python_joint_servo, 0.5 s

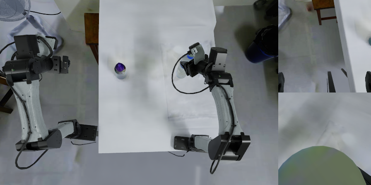R joints 4 84 70 -35 -25 -24, 386 -208 220, 56 47 -69, 63 -78 -2, 62. L joints 13 76 98 -84 6 12, 271 357 318, 47 0 -88, 0 -100 0, 98. Camera 2 0 1081, 23 0 -97, 11 -99 2
right.servo_j([0.078, 1.469, 1.218, -0.608, -0.438, -0.427])
right.gripper.move(0.062)
left.servo_j([0.228, 1.333, 1.710, -1.470, 0.103, 0.209])
left.gripper.move(0.098)

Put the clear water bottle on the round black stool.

right.servo_j([-0.468, 1.422, 1.250, -0.885, -0.739, -0.865])
right.gripper.move(0.022)
